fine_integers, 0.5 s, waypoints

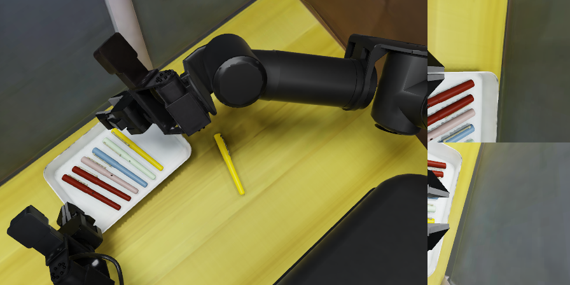R 464 44 136, 55 44 -71, 32 -90 -31, 32. L 382 230 53, 69 -6 -73, 3 -99 11, 2. Camera 169 37 857, 17 -14 -98, -63 -77 0
46382,4431,13567,-25593,-2862,-9045,3183,38151,22970,5271,28347,1025,11220,247

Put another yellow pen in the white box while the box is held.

47644,707,12855,-23955,-4213,-11091,3176,38148,22962,5273,28342,1022,11213,6
